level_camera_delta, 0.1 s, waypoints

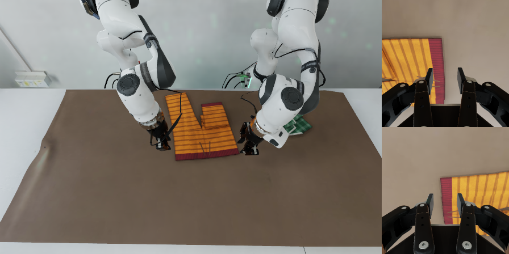R -89 747 457, 23 97 3, -4 -2 100, 40. L 213 767 455, -21 97 12, 11 14 -98, 41. Camera 879, 0 81 59, 100 -1 0

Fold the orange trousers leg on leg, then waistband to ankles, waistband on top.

R550530499498497509500 L471525514492496467499
